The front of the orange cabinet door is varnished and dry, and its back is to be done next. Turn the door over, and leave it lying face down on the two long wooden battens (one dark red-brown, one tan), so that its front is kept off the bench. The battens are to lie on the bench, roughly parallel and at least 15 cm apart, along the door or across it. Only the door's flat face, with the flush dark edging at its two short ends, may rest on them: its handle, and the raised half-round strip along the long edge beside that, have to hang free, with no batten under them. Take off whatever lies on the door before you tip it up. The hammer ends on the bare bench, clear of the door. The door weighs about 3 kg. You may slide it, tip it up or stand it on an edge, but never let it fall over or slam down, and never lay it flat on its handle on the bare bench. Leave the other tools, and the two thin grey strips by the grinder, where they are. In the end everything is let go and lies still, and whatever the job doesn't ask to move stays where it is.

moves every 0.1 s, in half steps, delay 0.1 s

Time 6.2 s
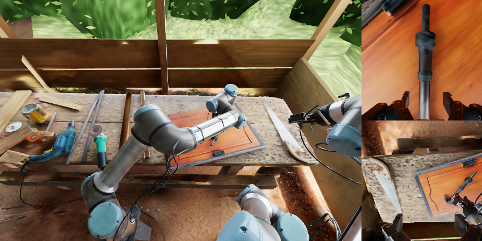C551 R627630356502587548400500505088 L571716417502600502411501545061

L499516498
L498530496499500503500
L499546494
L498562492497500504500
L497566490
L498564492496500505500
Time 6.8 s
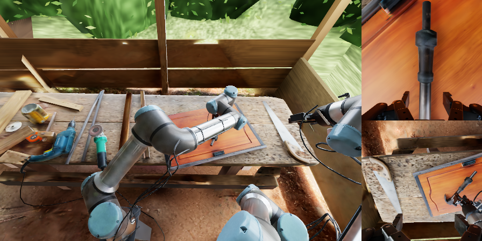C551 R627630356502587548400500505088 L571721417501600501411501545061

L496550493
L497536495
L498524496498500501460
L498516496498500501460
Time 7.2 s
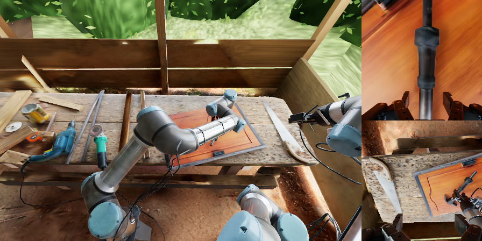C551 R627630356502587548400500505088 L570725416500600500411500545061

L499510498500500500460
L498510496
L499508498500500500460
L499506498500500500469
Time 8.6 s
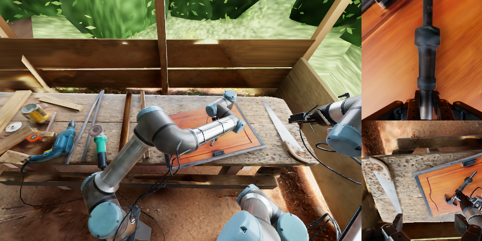C551 R627630356502587548400500505088 L570726416500600499411500545025

L501402502
L504392503
L502400504
L501424502
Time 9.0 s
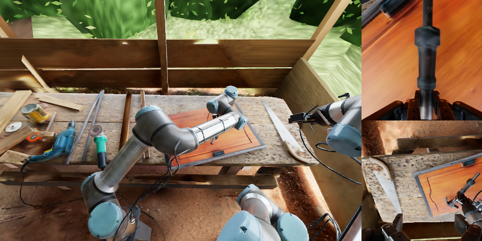C551 R627630356502587548400500505088 L570717416500600499411500545025

L501446502
L501464502
L501476502
L502482504
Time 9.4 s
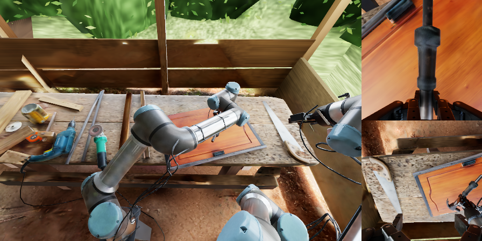C551 R627630356502587548400500505088 L570712416500600499411500545025

L502486504
L501490502
L501496502
hold
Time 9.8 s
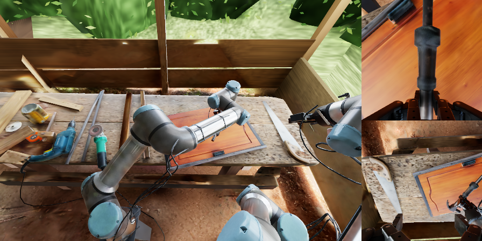C551 R627630356502587548400500505088 L570710416500600499411500545025

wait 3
L476490506500498500490
L449478510500496500490
L398466521501492502490
L356456531501490502490
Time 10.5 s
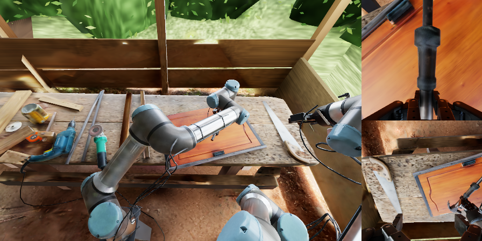C551 R627630356502587548400500505088 L567708417500600500410501544025

L315462538501488502490
L288470546500486500490
L271480548500486500490
L262490548500486500490
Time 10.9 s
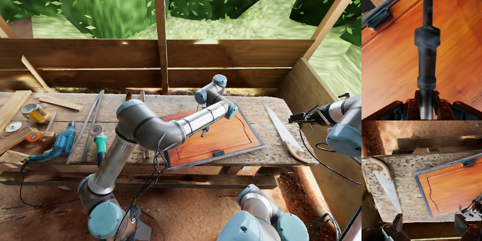C551 R627630356502587548400500505088 L548704421500600500408500540025

L257496548500484500490
L255498549500484500490
L254500550500484500490
L254500550500484500490
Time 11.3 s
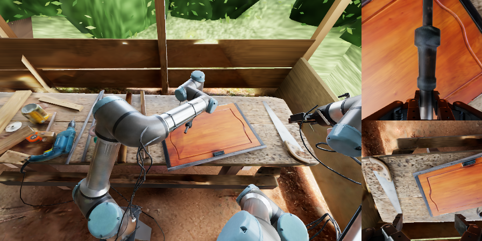C551 R627630356502587548400500505088 L519703428500600500406500534025

L254502550500484500490
L254502550500484500490
L253502548500486500490
L253502548500486500490
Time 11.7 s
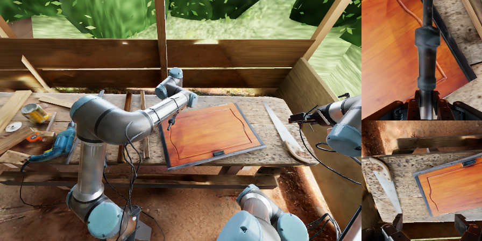C551 R627630356502587548400500505088 L485703435500600500404500527025

L253502548500486500490
L254502550500484500490
L254500550500484500490
L254500550500484500490
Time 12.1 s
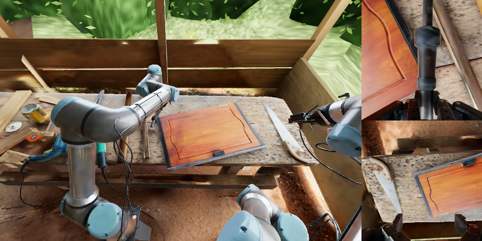C551 R627630356502587548400500505088 L456703441500600500402500521025

L254502551498484501490
L254504550498484501490
L254504550498484501490
L254504550498484501490
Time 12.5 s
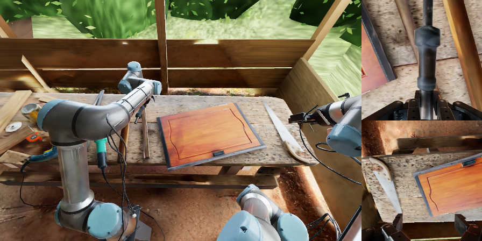C551 R627630356502587548400500505088 L430702447500600500401500515025

L254504550498484501490
L254504550500486500490
L254506550500486500490
L254508550500486500490
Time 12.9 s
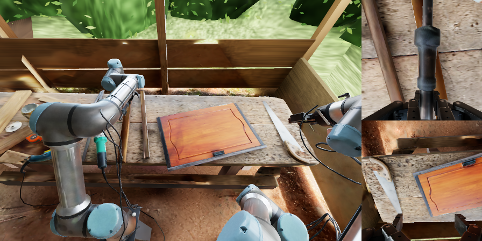C551 R627630356502587548400500505088 L400702454500600500400500509025

L267526545500486500490
L281542542498486501490
R501514502496502500460 L326580533498488501490
R501530506494502501460 L367614525498492501490
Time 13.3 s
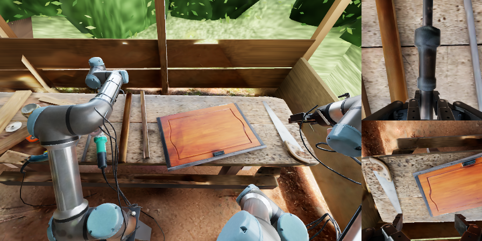C551 R628630356502587548400500505088 L369705460500600501400500502025

R503574514483506502460 L415630514
R505614522475508504490 L451636509
R507662532464512505460 L473618505
R507696539458514506460 L488602499
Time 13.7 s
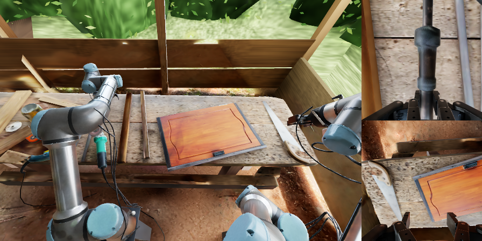C551 R628637357502590543400499507059 L360718462500600501400500500025

R507722544452516507460 L494576496
R508738546449516506460 L498552496
R507748544447516507460 L498534496499500498537
R506752542445518506465 L499522498499500498537
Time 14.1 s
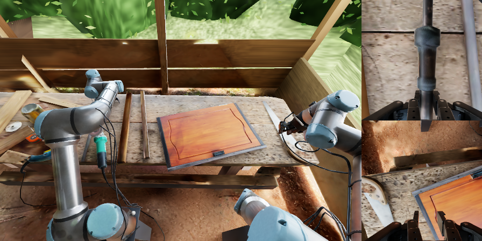C551 R629662363502597525401498514028 L359727462500600501400500500025

R504754534454514506480 L501486497499500498537
R501754529462512504491 L501454497497500499537
R501740520474508502494 L515408495498496501528
R499722512485504501500 L528366493498494501512
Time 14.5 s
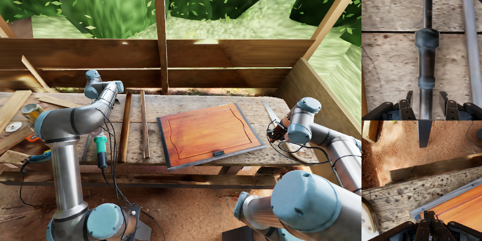C551 R630696368500600504402499521000 L359725462500600500400500500062

R498678505491502500500 L578370481500476500525
R498638501 L627386471500462500525
R497590499 L672428459500448500525
R497554499 L704468450498438501525
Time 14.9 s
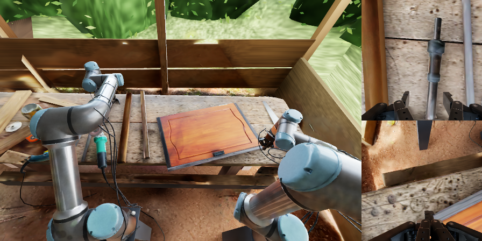C551 R630717369500600500402500522000 L369710460500600501401500489077

R497530499 L724494446498434501510
R499514498 L734510443498430501500
R499506498 L737518442500430500500
L739522441500428500500
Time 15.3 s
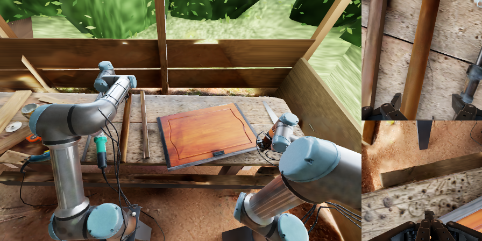C551 R630721369500600500402500522000 L395708455500600500408500462087

L739524441500428500500
R500496500 L738526439500428500500
R500496500 L738526439497428499500
R500496500 L738526439497428499500
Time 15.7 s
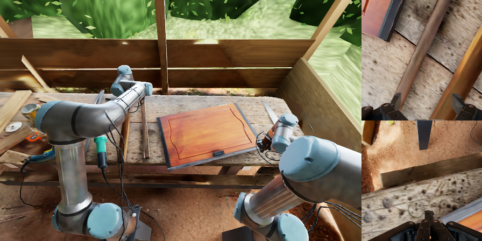C551 R630721368500600500402500522000 L424711448500600501423500436087

R501496502 L720540444497434499500
R501496502 L704554447500438500500
R501496502 L653568460500454500500
L606576470500468500500
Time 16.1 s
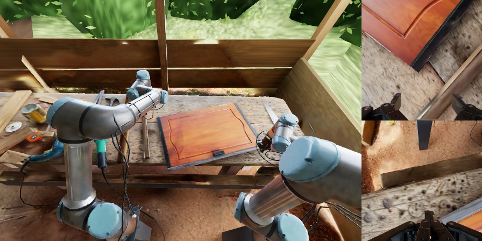C551 R630720368500600500402500522000 L450715442500600500443501418087

L564562481498482501500
L534548487498490501500
L518532491
L508520494
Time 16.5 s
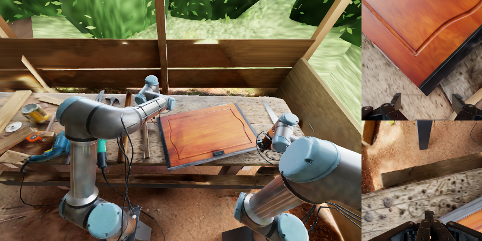C551 R630720369500600500402500522000 L458721440501600501450501413087

L504514495
L502512495
L500510496
L501506497
